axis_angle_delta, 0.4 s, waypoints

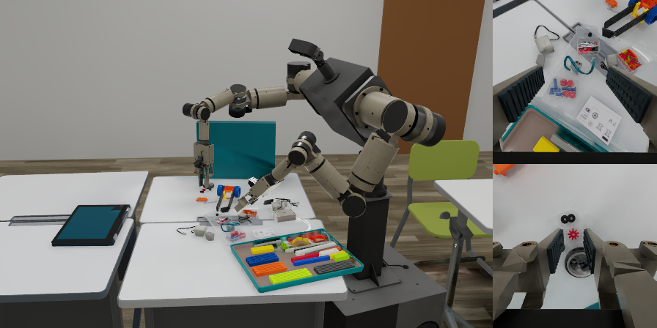R 511 -269 33, 4 2 -100, 55 -83 1, 23. L 487 186 125, 35 -59 -73, -86 -51 0, 67. Camera 993 1618 833, -32 -88 -34, -94 34 0

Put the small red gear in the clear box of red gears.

right position: 0.0 -0.1 -1.7; rotation: -0.16 -0.07 0.99 0.1; gripper: 2.3
left position: 0.0 0.0 0.0; rotation: 0.78 -0.13 0.62 0.1; gripper: 6.6
